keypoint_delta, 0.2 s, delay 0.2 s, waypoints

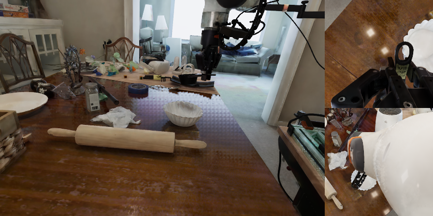R 178 170 695, 1 100 -5, -74 -3 -67, 22. Camera 332, 3 41 91, 100 -7 0

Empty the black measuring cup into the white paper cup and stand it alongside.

R478495478508495454534497490
